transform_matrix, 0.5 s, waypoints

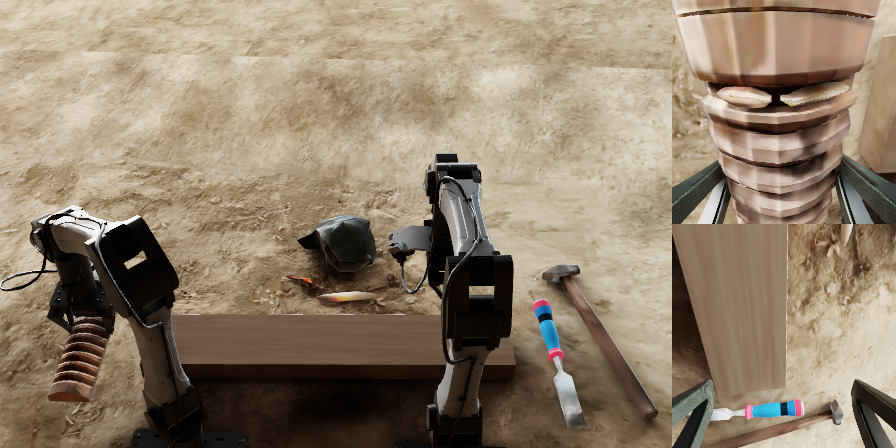R 277 -208 201, 15 0 -99, 99 5 15, 98. L 197 442 97, -1 -1 -100, 3 -100 1, 72. Camera -841 -82 1266, 76 5 -65, 6 -100 0
right matrix: -0.052 0.987 0.151 0.277 0.999 0.053 -0.005 -0.208 -0.013 0.151 -0.988 0.201; gripper: 0.098
left matrix: 0.999 0.033 -0.008 0.197 0.033 -0.999 -0.007 0.442 -0.009 0.007 -1.000 0.097; gripper: 0.072

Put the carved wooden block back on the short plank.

right matrix: -0.050 0.987 0.150 0.277 0.999 0.051 -0.004 -0.208 -0.012 0.149 -0.989 0.201
left matrix: 0.861 -0.509 -0.006 0.207 -0.509 -0.861 0.001 0.336 -0.006 0.002 -1.000 0.099; gripper: 0.031
